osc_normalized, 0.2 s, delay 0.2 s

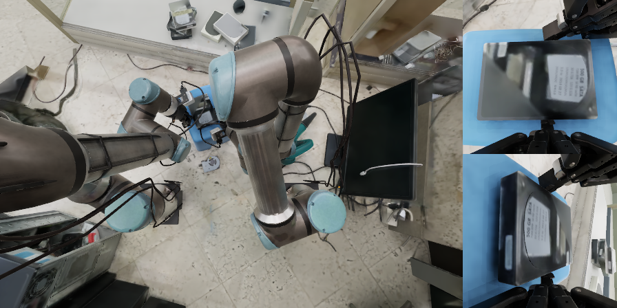R 408 54 53, 70 43 -57, 54 21 82, 0. L 369 176 52, 9 -21 -97, -93 -38 0, 1. Camera 78 -10 838, 16 0 -99, 0 -100 0

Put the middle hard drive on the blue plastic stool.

[0.001, 0.001, -0.001, 0.000, 0.000, 0.000, 0.99, 0.000, 0.000, 0.000, 0.000, 0.000, 0.000, 1.00]
